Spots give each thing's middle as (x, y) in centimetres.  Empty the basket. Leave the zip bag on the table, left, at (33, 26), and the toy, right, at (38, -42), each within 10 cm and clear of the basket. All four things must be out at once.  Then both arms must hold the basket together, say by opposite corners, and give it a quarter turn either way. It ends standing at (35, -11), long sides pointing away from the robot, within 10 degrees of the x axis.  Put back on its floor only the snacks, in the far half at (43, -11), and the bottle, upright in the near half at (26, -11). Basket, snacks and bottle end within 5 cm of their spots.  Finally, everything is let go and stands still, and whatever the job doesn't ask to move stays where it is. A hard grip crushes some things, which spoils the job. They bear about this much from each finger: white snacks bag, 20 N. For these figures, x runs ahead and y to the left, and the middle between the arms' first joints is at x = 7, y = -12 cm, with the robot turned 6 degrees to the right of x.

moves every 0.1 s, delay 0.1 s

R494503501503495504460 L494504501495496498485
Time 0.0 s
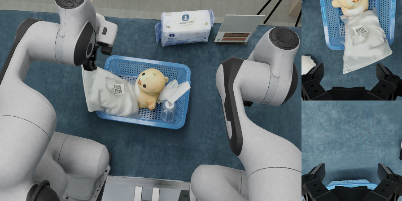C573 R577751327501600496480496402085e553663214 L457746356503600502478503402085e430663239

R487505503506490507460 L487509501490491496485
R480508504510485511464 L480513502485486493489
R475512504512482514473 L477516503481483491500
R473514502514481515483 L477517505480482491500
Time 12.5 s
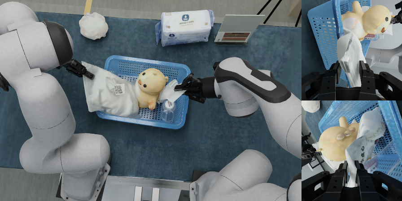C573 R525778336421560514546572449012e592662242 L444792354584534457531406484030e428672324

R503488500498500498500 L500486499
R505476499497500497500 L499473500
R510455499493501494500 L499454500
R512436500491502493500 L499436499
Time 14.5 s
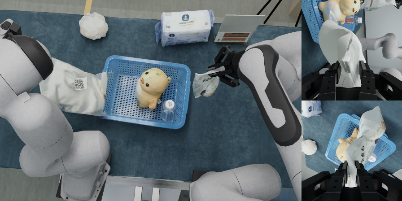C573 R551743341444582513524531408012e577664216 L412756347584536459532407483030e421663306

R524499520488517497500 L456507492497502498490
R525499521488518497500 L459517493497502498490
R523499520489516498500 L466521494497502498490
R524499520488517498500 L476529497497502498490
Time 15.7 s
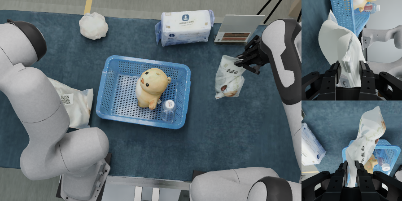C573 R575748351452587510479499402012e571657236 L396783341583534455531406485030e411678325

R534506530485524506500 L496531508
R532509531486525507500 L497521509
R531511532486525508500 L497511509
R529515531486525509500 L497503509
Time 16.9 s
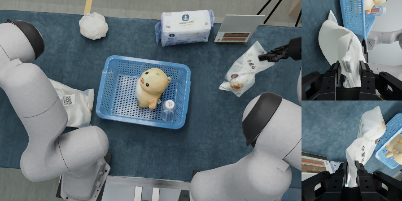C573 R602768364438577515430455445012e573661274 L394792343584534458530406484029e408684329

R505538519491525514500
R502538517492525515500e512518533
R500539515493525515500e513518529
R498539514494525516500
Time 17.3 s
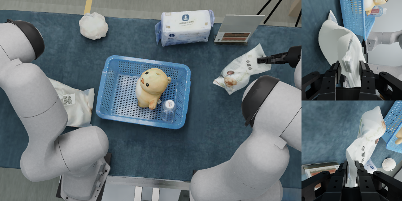C573 R605780366433571523426442466012e576665285 L395792344584534458530406484029e408684329

R497540513495525516500
R496540512496525516500
R495541512497526517500
R495540512497526517500
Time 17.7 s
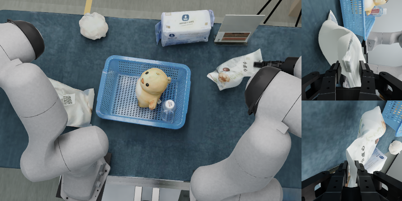C573 R605791367430563534429431483012e579670292 L395792344584534458530406484029e408684329

R496538511498524516500
R496527510499518513500
R497522510500513511500
R497517511501509510500
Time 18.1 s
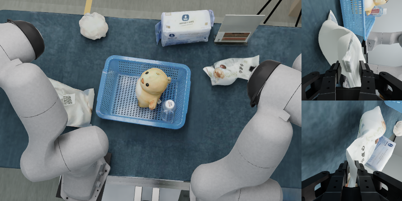C573 R605805367431554548439421501012e583677299 L395792344584534458530406484029e408684329

R497515512502506509500
R498512512502505508500
R500511513503503506500
R500510514503503505500
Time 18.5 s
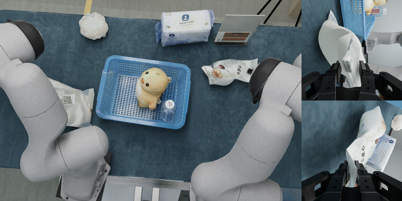C573 R604809366430549551445417504012e586681302 L395792344584534458530406484029e408684329

R500510514503502505500
R500510514503502505500
R500510514503502505500
R500509514503502504500
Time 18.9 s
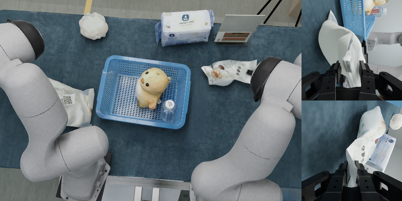C573 R604812366428546552448415504012e588684305 L395792344584534458531406484029e408683329

R500506513503502503500
R500503513503502503500
R499500513503502502500
R499499514503502502500
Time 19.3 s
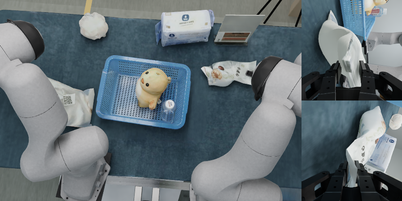C573 R604814366427545552450414504012e589686306 L395792344584534458531406484029e408683329

R499498513503502502500
R499499513503503502500
R499500510502502501500
R500501506
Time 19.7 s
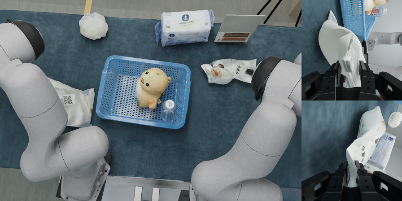C573 R604814368427543553451413503012e590687306 L395792344584534458531406484029e408683329

R500500503
hold
hold
hold
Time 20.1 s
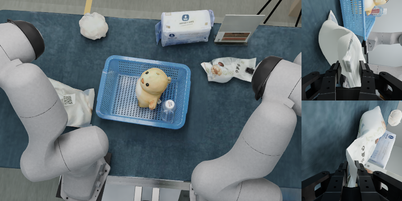C573 R604814370428543554451413503012e590687307 L395792344584534458531406484029e408683329

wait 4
R500500499500500500525 L499501499499501500536
R500500499500500500525 L499501499499501500536
R500500499500500500521 L499501499500501500535
R500500499500500500512 L501497499499500498527
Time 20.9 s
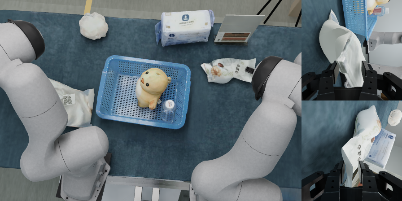C573 R604814370427543554451413503028e590687307 L395793343583536458532407484042e408683329

L500496500499500498519
L500496500499500498510
L500496500
L500496500
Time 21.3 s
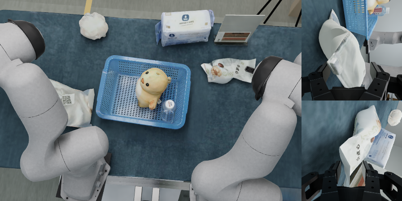C573 R604814370427542554451413503036e590687307 L395793343583536458532407484065e408683329

L500496500
L499498501
L498499501
L498499501
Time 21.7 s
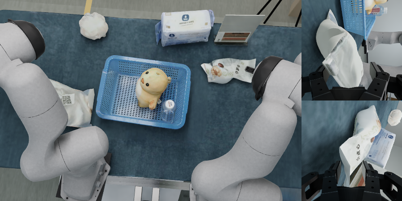C573 R604814370428542554451413503036e590687307 L395792343584534457531406485065e408683329

L497500501
L498500501
R509499493 L489497505
R518498486 L481493509
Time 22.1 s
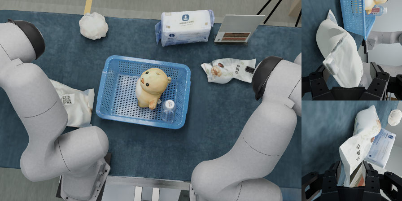C573 R604814370428542554451413503036e590687306 L395792343584534457531406485065e408684329

R526494479 L470488515
R532491474500497499500 L463484519
R529490477500496498500 L465485518
R520476485501490494500 L474478514504502505500
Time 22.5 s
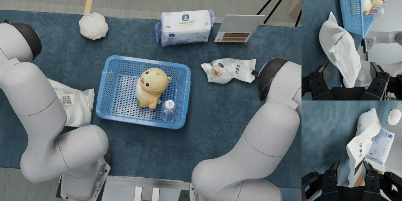C573 R611813364428542555451413503036e593687305 L387788347584534458530406484065e405685329

R510462492502485490500 L483470510507504511500
R496452498503480487540 L494459506511506515500
R486446500504479485540 L502449503514507519500
R474450500504478484540 L514450500517507521500
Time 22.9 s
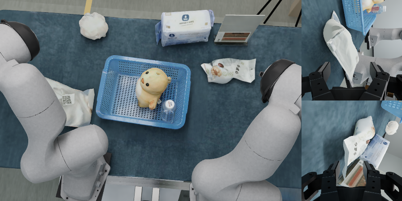C573 R615804361425546547444417493044e592682301 L380780350579543456537410478065e406682326

R466458498504478483537 L525454496519506522500
R460468495503480482528 L537467491518505520500
R456475492504482482519 L545477488518505519500
R464482491503486485510 L543488488515503515500
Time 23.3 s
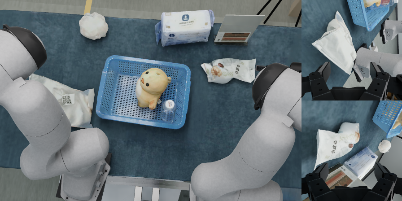C573 R605791363423555532437426475080e583673294 L382766351564564458551423461065e417667311

R464482490503487486500 L547495487514503515500
R465481490504486486500 L550498487515504515500
R470484491503488487500 L546500489513503514500
R467481492504487486500 L549499489514504514500
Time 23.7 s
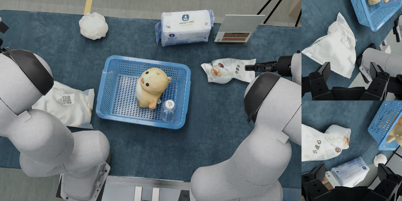C573 R594785362425562523434435463085e576666286 L391762349553576463558436450065e425658292

R464480493504486485500 L550498489516504516500
R469483494504488487500 L544499490515503514500
R466481495504488487500 L547498490516503515500
R465480495504487486500 L548498489516503516500
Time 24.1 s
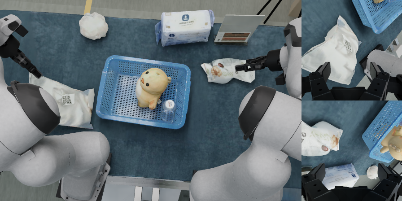C573 R584779361429569515435444449085e572661277 L403761347540586468562449441065e430655273

R470483495503490487500 L543499490515503514500
R466482496503489486500 L545499490516503515500
R464481495504488485500 L546499490517504516500
R470485495503491487500 L540501491515503514500
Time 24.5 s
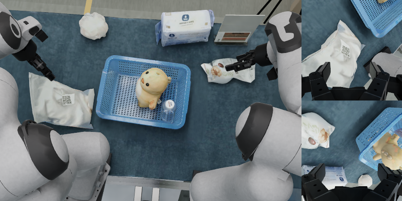C573 R574774360435576507438453437085e569658268 L414759346527593476565464433065e435657255

R467484496504490486500 L542500490516503515500
R465485495504489485500 L543500490517503516500
R471488496504491487500 L536501491515503514500
R467488496505490487500 L534502491515503513500
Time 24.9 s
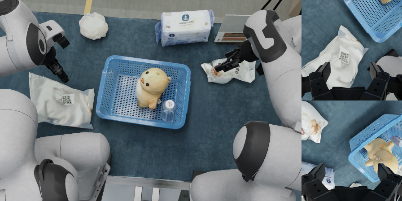C573 R563770359443582501444461427085e567657261 L426757344513598486565480426065e439662239

R465488496506489486500 L531502492515502512500
R471491496505491487500 L524504495513501510500
R467490496505490486500 L516505496510500507500
R464491496506489486500 L508507498508499504500
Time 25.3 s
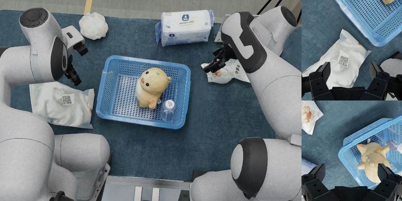C573 R553767358451587497451469419085e566656256 L434755342503600493563493423065e441669228

R470492498506491487500 L503508500506499502500
R466493497507490487500 L502508501505499501500
R464494497507489486500 L502508501504499501500
R470495497506491488500 L502507501504499501500
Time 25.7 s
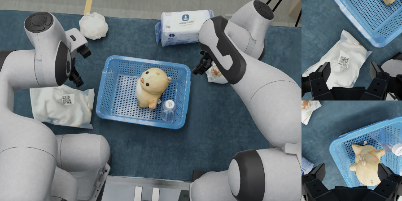C573 R543765356461592493460476412085e564655252 L435755341501600496563497422065e441671225

R466495497507490488500 L502506500504499501500
R464496497508489487500 L502504500503499501500
R469497499507491489500
R465497498508490488500
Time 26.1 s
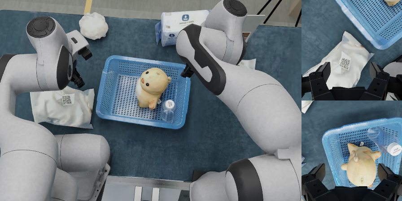C573 R530764354473596491473484405085e562655251 L435757341500600500563500423065e440672223

R462497498508489488500
R467497500508491489500
R466496501508491490500
R469495503508491490500
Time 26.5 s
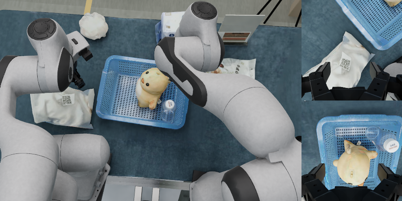C573 R520764351484598492485490402085e560655250 L436757341500600501564501423065e440673222

R471495505507492491500
R473495507507494492500
R479496509506497495500
R482498510505498496500
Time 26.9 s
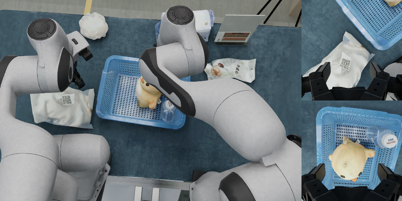C573 R513764349492600494495494400085e559655250 L436757341500600501564501423065e440673222

R484499511505498496500
R485499511505498496500
R483498510505499496500
R483498510505499496500
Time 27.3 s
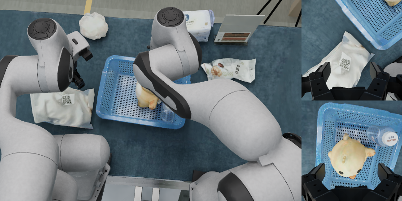C573 R510763348496600495499495400085e558655250 L436757341500600501564501423065e440673222

R483498510505499497500 L499498501
R483498509505499497500 L499498501
R486498510504500498500 L499498501
R489498510504501498500
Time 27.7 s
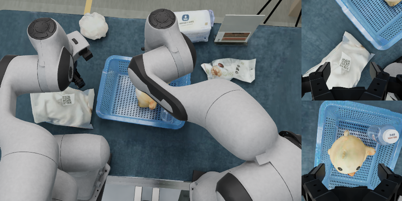C573 R507764348499600496503497400085e557655251 L436757341500600500564500423065e440673223

R491498511504502499500
R492498511504502499500
R493497510504502499500
R493497510504502499500
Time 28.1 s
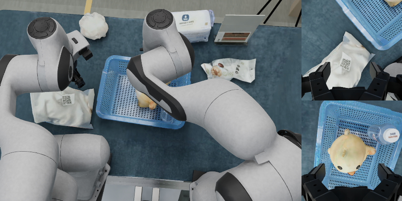C573 R506764348500600497504497400085e557655252 L436757342500600501564501423065e440673223

R493498509503502499500
R494499506
R497501504
R499501502
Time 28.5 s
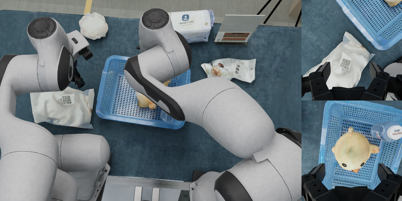C573 R504763350501600500503500400085e556656252 L436757342500600500564501423065e440673223

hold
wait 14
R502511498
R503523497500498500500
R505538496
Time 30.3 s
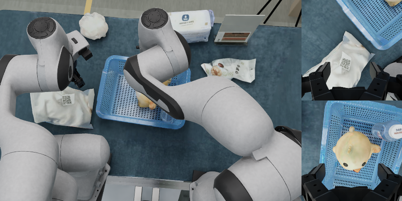C573 R504764351501600500502500400085e556656254 L435757342500600500564500423065e440673223

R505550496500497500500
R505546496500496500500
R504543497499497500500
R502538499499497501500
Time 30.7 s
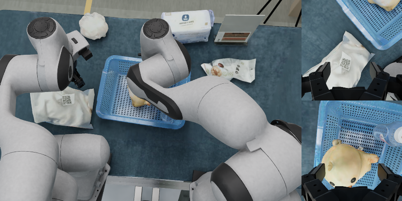C573 R505774350501600500503500400085e555656257 L435757342500600500564500423065e440673223

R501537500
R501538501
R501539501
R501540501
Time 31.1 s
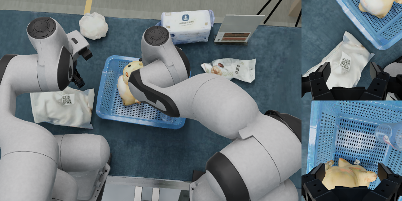C573 R505783349501600500503500400085e553657261 L435757342500600500564500423065e440673223

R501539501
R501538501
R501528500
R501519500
